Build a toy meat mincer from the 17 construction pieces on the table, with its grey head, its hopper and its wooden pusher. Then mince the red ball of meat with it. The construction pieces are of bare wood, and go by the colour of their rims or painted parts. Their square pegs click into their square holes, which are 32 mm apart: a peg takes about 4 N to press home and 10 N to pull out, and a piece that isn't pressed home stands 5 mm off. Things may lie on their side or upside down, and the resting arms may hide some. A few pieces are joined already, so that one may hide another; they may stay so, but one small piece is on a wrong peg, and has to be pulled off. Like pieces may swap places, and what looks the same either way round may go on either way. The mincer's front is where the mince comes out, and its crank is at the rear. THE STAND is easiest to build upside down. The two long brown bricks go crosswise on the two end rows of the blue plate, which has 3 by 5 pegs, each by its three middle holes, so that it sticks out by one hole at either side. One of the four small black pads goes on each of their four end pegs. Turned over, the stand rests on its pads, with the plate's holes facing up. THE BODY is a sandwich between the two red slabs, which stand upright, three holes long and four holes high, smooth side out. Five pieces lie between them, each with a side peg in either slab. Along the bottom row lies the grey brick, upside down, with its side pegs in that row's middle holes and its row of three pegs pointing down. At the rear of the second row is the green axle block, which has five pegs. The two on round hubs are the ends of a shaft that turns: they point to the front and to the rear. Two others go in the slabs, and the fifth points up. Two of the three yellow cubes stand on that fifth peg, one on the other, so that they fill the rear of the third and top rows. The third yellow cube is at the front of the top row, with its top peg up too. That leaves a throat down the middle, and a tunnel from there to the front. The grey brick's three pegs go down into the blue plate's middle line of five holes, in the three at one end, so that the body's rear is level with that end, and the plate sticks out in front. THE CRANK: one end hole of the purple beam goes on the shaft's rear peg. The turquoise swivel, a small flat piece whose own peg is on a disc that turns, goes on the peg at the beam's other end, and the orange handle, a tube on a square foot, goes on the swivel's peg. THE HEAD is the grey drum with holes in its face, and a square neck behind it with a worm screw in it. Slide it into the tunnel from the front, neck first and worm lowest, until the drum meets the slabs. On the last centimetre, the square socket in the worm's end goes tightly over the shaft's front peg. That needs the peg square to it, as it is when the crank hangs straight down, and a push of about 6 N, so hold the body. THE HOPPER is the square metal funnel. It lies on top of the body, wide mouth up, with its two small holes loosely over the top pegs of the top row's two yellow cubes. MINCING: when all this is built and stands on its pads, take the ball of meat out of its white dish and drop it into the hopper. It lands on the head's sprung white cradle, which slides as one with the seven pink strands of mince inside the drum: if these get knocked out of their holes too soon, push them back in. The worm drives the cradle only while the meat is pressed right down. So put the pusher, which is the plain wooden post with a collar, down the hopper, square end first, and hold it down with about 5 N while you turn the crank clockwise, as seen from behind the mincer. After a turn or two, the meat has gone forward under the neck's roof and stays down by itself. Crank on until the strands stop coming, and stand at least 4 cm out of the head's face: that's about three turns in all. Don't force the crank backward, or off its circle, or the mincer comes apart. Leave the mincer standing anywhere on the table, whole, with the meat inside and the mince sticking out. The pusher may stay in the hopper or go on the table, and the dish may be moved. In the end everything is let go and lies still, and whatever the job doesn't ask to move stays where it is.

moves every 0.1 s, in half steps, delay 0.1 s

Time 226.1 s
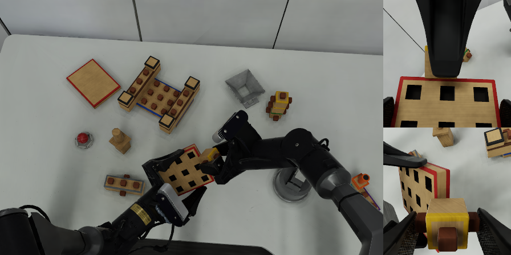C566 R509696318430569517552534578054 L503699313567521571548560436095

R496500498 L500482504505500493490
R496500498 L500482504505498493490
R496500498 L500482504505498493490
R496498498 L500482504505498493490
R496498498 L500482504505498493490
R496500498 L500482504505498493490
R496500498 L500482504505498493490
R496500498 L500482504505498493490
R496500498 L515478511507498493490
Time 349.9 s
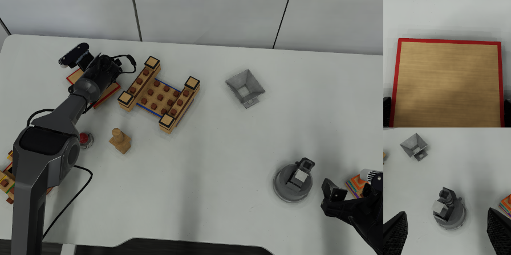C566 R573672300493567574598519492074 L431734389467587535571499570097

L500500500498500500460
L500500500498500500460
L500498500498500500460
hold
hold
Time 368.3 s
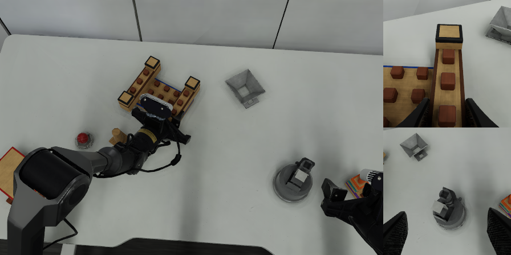C566 R573672300493567574598519492074 L492725363544550575587499450031

L498504498
L498506498
L498504498
L500504498
L498504498
L498504498
L500504498
L500504498
L500504498
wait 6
R471496511499490508526 L500482500
R442490521499480514526 L500462500
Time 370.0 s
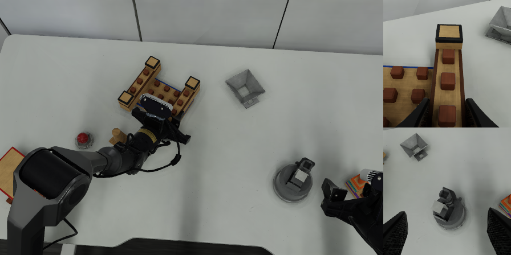C566 R573672300492567574598519493080 L492725363544550575587499450031

R443486519501480514514 L500462498
R434484522502476518500 L492436505497492492490
R424480525502474522500 L485410513497484486490
R434482524502478518500 L485410515499484484490
R428480522502478520500 L484402522502482480490
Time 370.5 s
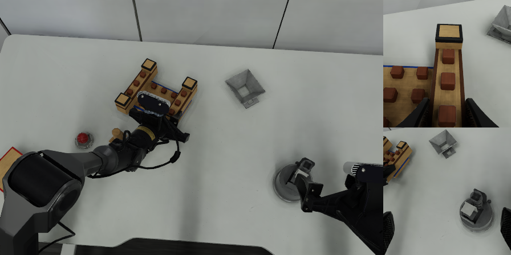C566 R561670303475565571595530507099 L490722361541556572589493455031

R422478521502476520500 L482392528506480475490
R431480518502478518500 L487394529508482479490
R427476516500478520500 L487388531510482477490
R419474515500476522500 L487382533510482475490
R427478513500478520500 L491386533512484477490
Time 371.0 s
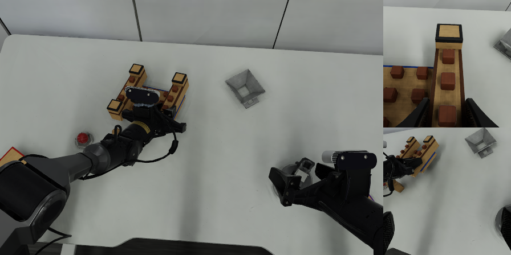C566 R547666306456561566589541520099 L486715361537560571593478470031

R424476509500478520500 L491382533512484475490
R418474507498478522500 L493380531512484473490
R424476507498480520500 L493386529512486475490
R422474505498480522500 L495384529512486475490
R416474503498478522500 L494382527512486473490
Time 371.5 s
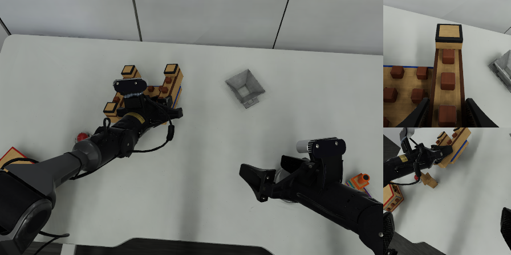C566 R532663307439555557579553532099 L484707362537560571591463484031

R424474503498480520500 L494388525512486475490
R421488511498484518500 L494386523512486473490
R417500519497488516500 L494384523512486473490
R426506521499490512500 L494388521512488475490
R453502516501494508500 L494380523513488471490
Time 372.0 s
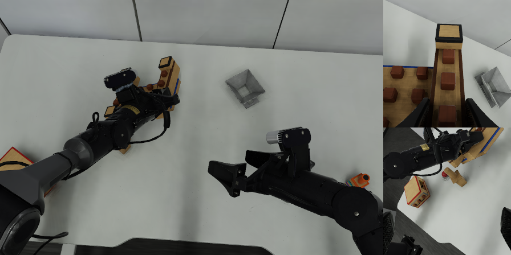C566 R515662308426548547567563539099 L484698363539559571584446499031

R477496508 L492372523513486467490
R488494505 L499392510505492471490
R490496503 L508416495498500480490
R490496503 L507412493498498474490
R492496503 L506400499499492468490
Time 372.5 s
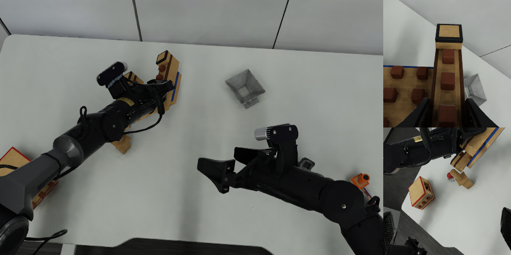C566 R512662309425547547566564540099 L484692360544560567574434511031

R494498503 L504386504500488460490
R496498500 L504380502498488458490
L508386495496490458490
L511394487492492459490
L513400483492494461490
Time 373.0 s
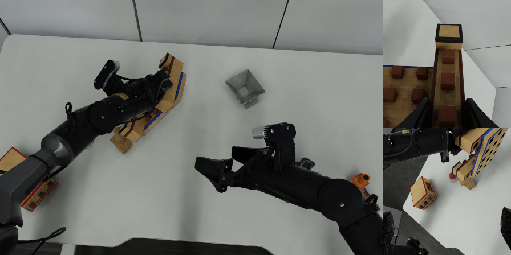C566 R511661309425546547565564541099 L486684358552559562556422527031

L514404479490496459490
L514406477488498459490
L516408475488498459490
L517410470486498459490
L517412466487500461490
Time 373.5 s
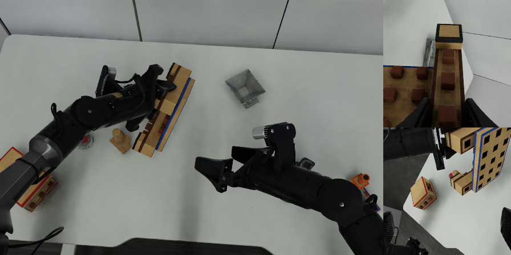C566 R511661309425546547565564541099 L490678352563556553535418545031

L517418462485500461490
L515422461483502461490
L514426457481502462490
L514430455478502460490
L516430452478504460490
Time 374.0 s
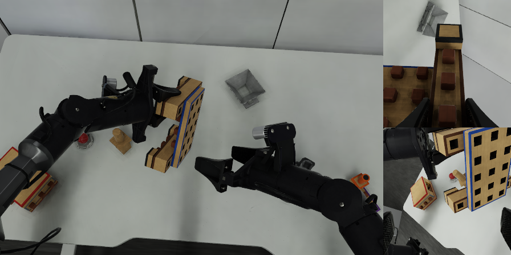C566 R511661309425546547565564541099 L493673344575551543516424563031

L516430450478504460490
L514428449478504460490
L513428447478504460490
L509434463489504469490
L507434467489504471490
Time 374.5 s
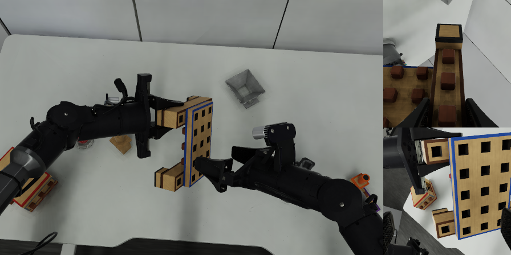C566 R511661309425546547565564541099 L496670335585543532501438579031

L505434469492504473490
L505434467489504471490
L506436475496504476490
L504438478498502478490
L502438480500502480490
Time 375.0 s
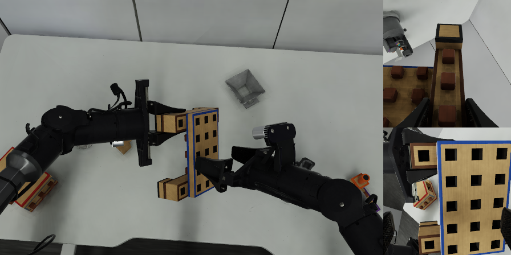C566 R511661309425546547565564541099 L497667330589537526496449586031

L502438478500502478490
L502438478498504478490
L502438478498504476490
L502440478500504478490
L500442482504502482490
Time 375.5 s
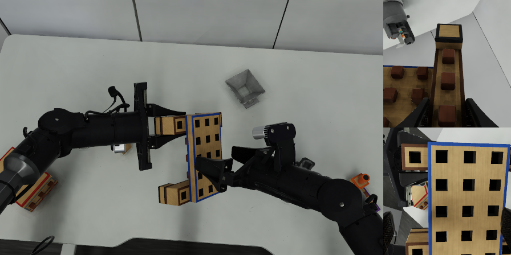C566 R511661309425546547565564541099 L497666327592532523493456589031

L501444488507502485490
L499446492509500487490
L499448492509502487490
L499448492509502487490
L499448492509502489490
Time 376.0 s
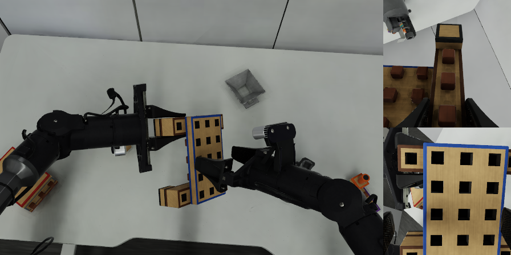C566 R511661309425546547565564541099 L497664326593530523491458590031

L501456494509502491490
L502468498507500493490
L502482502506500495490
L500492502
hold
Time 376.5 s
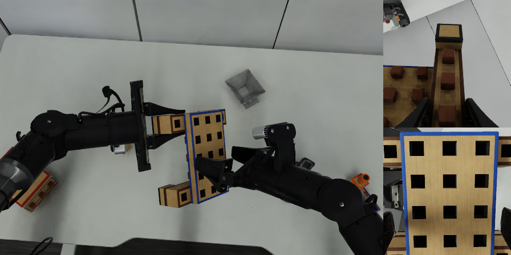C566 R511661309425546547565564541099 L497659325594525523490455589031

hold
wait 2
R498504502
R498508504500500502500
R498508504
R498508502
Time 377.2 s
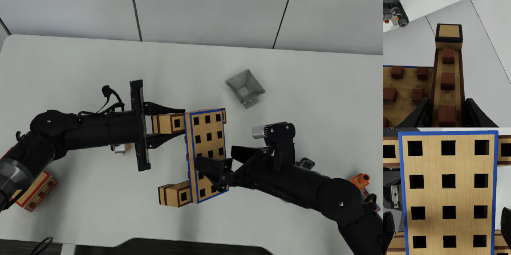C566 R511661310424545547564565541099 L497659325594524523490454588031

R500510500
R502510500
R502510498
R502510498
R502508498
R500504500
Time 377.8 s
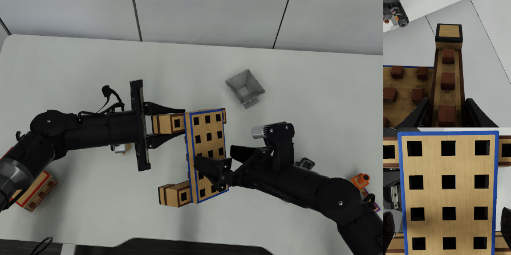C566 R511662310424545547564565541099 L497659325594524523490454588031

hold
hold
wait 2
R494504505
R489510507
R485510509
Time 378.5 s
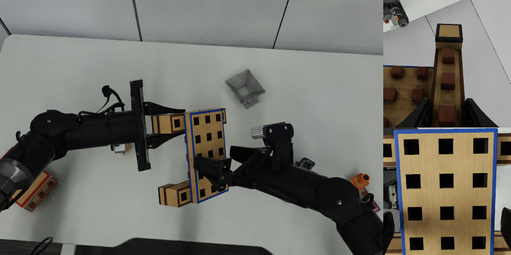C566 R510663310424546547564565541099 L497659325594524523490454588031

R488506505
R488506503
R488506505
R484508505
R485508507502502500500
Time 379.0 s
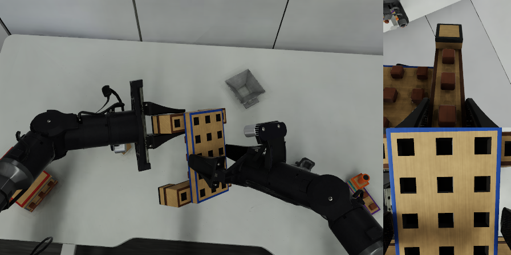C566 R508664312424546547564565540099 L497659325594524523490454588031

R488504505
R494502503
hold
hold
hold
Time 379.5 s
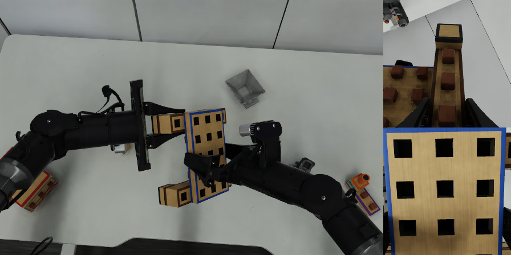C566 R507665313425545548565565540099 L497659325594524523490454588031

R500500498500498500460
R500500498500498500460
R500502498500500500460
R500502496500498500460
R500500498500500500460
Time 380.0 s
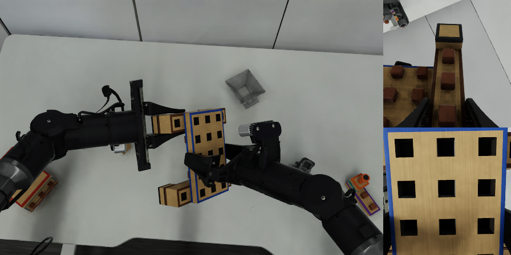C566 R507665313425545548565565541095 L497659325594524524490454588031

hold
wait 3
L502498500498500500521
L502498500498500500521
L500500500500500500518
R498490502 L498510500
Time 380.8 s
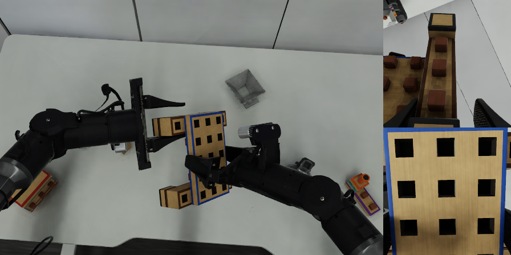C566 R507667312425547547565564540095 L498657325594523523489456589050

R498486502 L498512502
R498486502 L498512500
R498486502 L498512500
R498488502 L476526506
R498488502 L455538510498500504500
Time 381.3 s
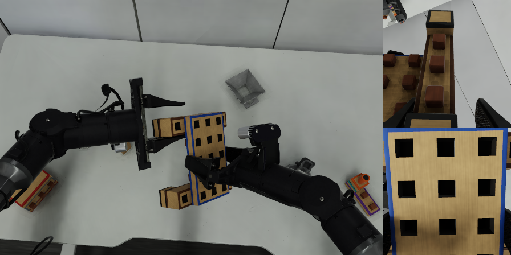C566 R507667312425547547565564540095 L497657325594523523489454588051

R500490502 L443556509499500514500
R500492502 L442568503498502524500
R500496502 L450572498498504528500
L449578494499504532540
L447580493497504536540
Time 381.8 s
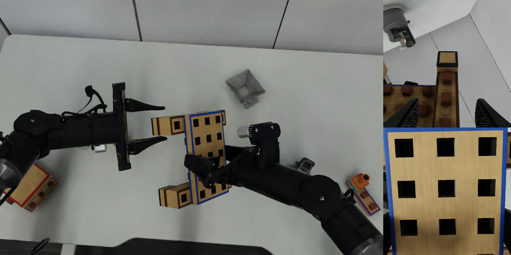C566 R507666312425546548565564540095 L486668327590535524495452588065

L455572492497504532534
R490510501503490492490 L449570492497502534515
R480524498506482481490 L443572495497500536505
R476530498506478479490 L446564497497500532500
R475542494504474476490 L442564497497500534500
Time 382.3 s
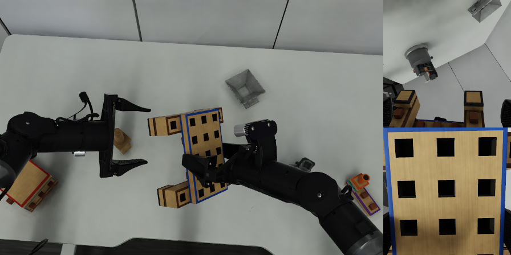C566 R505667313425547546566561544095 L477680326582553522507452588099

R473548492506472473490 L435564496497500536500
R477544492506474475490 L440560497499498532500
R477546492506474473490 L433558496499498534500
R479548492506472473490 L427558494499498536500
R481546494506476475490 L431550496499500534500
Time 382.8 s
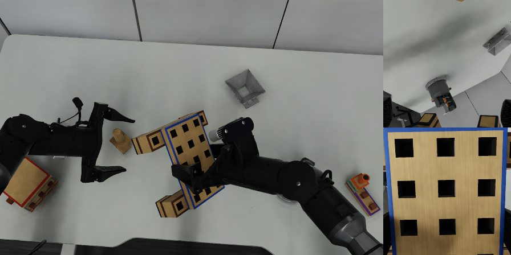C566 R500674312426557535565549558095 L465690325569569521519455587099

R483550493506474475490 L427550494497500534500
R483552493506472473490 L421550493497500536500
R485548493506474475490 L427546492497498532500
R487550491506474473490 L423546493497498534500
R487552491506474473490 L417542491499500536500
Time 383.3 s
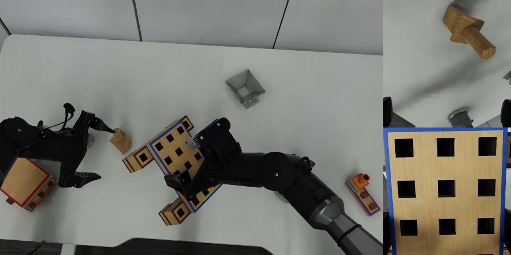C566 R496682310430567525561537570095 L452699323552583519530462587099

R489548493506476475490 L421538493499500534500
R491552493506474475490 L417536491499500534500
R493554495506472473490 L415534491499500536500
R493550495506474475490 L421530491499500534500
R495552494506474475490 L417526489499502534500
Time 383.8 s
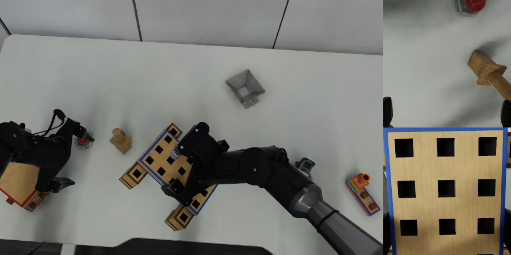C566 R493690309437576517552525581095 L437705321533593518540470587099

R497554494506472473490 L411524490499502536500
R497550494506474475490 L417520491499502534500
R499552494506472473490 L415518489499502534500
R502554496506472473490 L409516488499502536500
R502550496506474475490 L417512489499502532500
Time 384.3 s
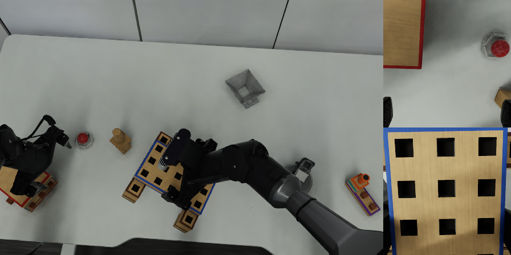C566 R491699309448585509539514591095 L420709319510598516548481586099

R504552496506474473490 L415508489499504536500
R506556495505472471490 L411506488497506536500
R506550497504474476490 L419504489499504534500
R508554497506472473490 L425522493499504530500
R510552497506472473490 L435538496500504524500
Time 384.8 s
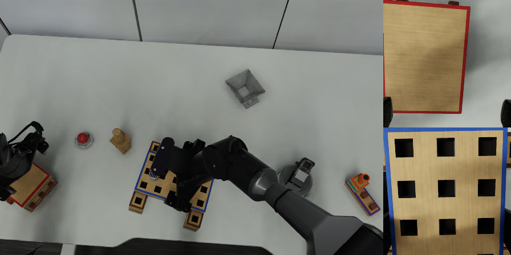C566 R491707308458591505525507597095 L405710317491599514554493584099

R510548497506474475490 L444544497500504520500
R510550497502482480490 L464534499499502512500
R510550497503488486490 L480520502499500508500
R510548497501492488490 L490510501
R510542499501492490490 L494508501
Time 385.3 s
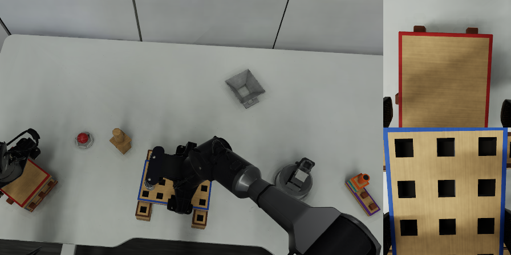C566 R491715308468595502513502599095 L398715316481597515556498583099

R510540499501494492490 L496508500
R512538497501494492490 L498508500
R512536497501496492490 L498506498
R512536495501496492490 L498504498
R512536495501494492490
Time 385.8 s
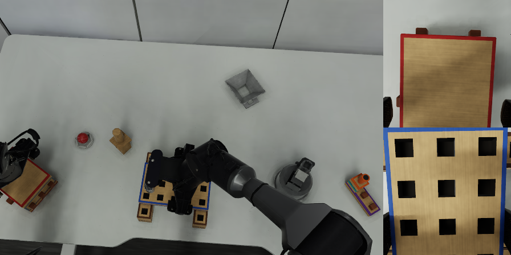C566 R491719308469595502511501599095 L397716316480597514556499583099

R512532495499496492490
R514526495499496494490
R514520495499498494490
R512518497501498494490
R512516497
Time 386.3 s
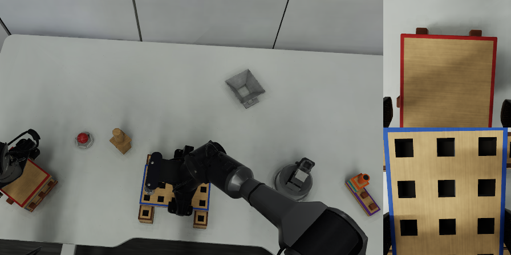C566 R491721308470595502509501600095 L397716316480597514556499583099

R512516495
R510514495
R508510495
R504506498
hold
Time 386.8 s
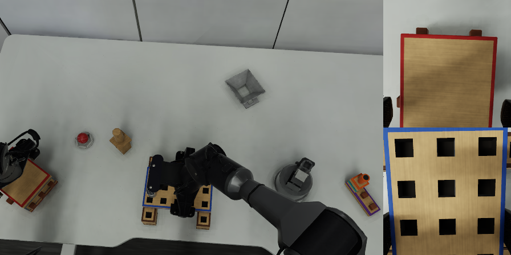C566 R493723308472596502508500600095 L397716316480597514556499583099

hold
hold
R500506500
R502512498
R502512498
R500508498
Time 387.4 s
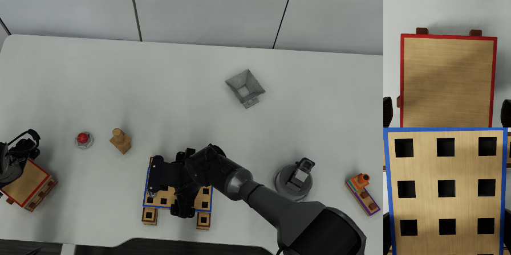C566 R493725308473596503509500600095 L397716316480597514556499583099

hold
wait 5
L498512502
L498520502
L496524504
L496516502
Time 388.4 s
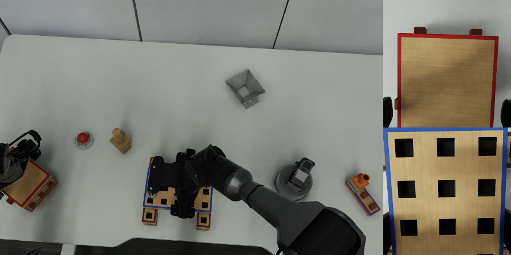C566 R493725308472596503509500600095 L397718316480597514556500583099

L496514502
L496514502
L496518502
L494518503
L494516503
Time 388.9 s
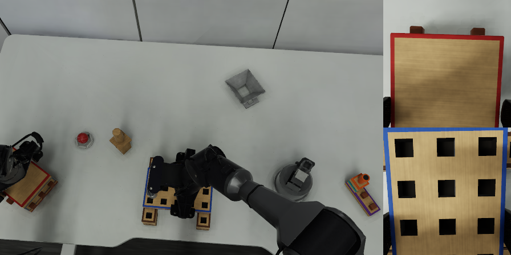C566 R493725308472596503509500600095 L397722317480597514557500582099

L496510502
L498506502
hold
hold
hold
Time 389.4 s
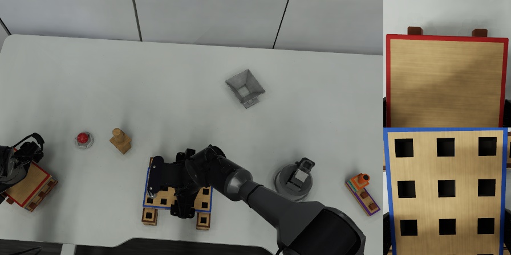C566 R493725308472596503509500600095 L396723317480597514556500583099

hold
L498500500500500500460
L498500500500500500460
L500500500500500498460
L500500500500500498460
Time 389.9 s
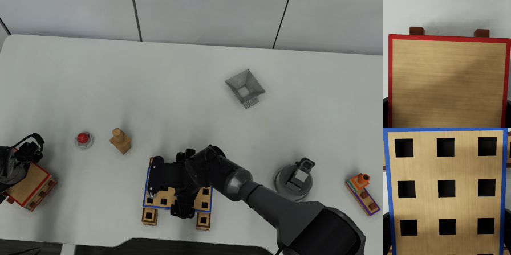C566 R493725308472596503509500600095 L396723317480597514556500583095

L500500500500500500460
hold
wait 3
R502500500498500500514
R502500500498500500506
R500500500498500500505
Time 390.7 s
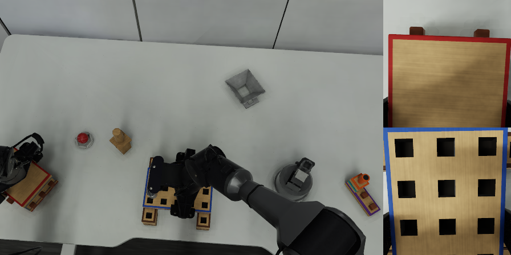C566 R492725308472596503509500600097 L396723317480597514556500583095

hold
hold
hold
R508472499 L500476500
R512446499500504500500 L500452502
R528416500499518506500 L504434522508512503490
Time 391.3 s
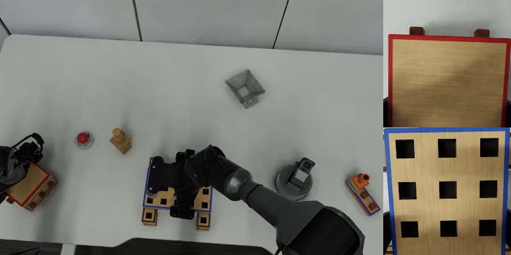C566 R492724307472596502509501600099 L396723317480597514556500583095

R545396504497532510500 L508422545517524509490
R556398501497542514500 L514430563523534512490
R562412495493544515500 L518438571525538514490
R545442490493534511500 L515452557521530512490
R545446488493534511484 L517452559523532514490
